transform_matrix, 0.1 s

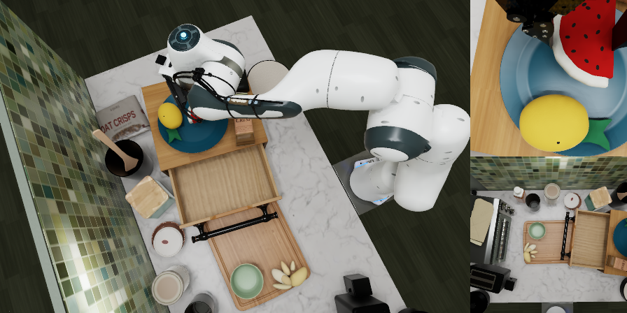R 502 -469 199, -1 2 -100, -3 100 2, 69. Camera 551 -66 1127, -9 -21 -97, -92 39 1
matrix: -0.999 -0.028 -0.015 0.502 -0.029 0.999 0.016 -0.469 0.014 0.016 -1.000 0.199; gripper: 0.069

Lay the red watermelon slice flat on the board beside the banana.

matrix: -1.000 0.009 -0.001 0.500 0.009 1.000 0.003 -0.416 0.001 0.003 -1.000 0.200; gripper: 0.029
